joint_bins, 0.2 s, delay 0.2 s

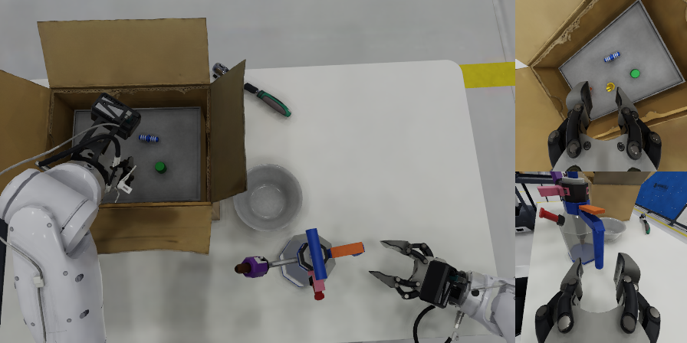R joints -70 -43 61 -74 -86 -38 -48, 345 -209 102, 44 89 -11, 90 -44 7, 52. L joints 43 -86 -92 -93 87 -40 -80, 547 245 183, 55 -13 -83, -53 -82 -23, 41. Camera 302 16 970, 24 -2 -97, -6 -100 0

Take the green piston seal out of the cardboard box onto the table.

128 128 127 128 128 128 128 122 121 150 154 133 102 151 128 90
